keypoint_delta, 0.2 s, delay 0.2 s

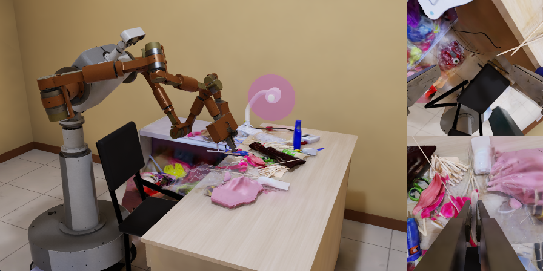R 135 699 1747, 48 85 -21, -52 8 -85, 3. L 113 763 2226, 22 97 -8, 33 -15 -93, 84. Camera 824, 0 34 94, 100 0 0

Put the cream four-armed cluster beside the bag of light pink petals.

R488503381499499486501499496 L500500500
